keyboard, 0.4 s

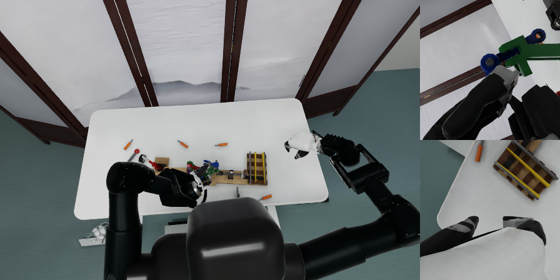R 332 924 422, -10 98 -19, -58 10 81, 32, tips -18 138 186, -13 183 189, -25 143 149, -46 148 144, -68 151 138. L -8 975 406, 42 9 90, -41 91 10, 13, tips 45 123 189, 46 178 195, 49 130 149, 69 135 140, 89 138 130. Camera 1143, 0 88 47, 100 0 0

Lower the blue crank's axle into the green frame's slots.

R> z7 L> a1 f5 x13
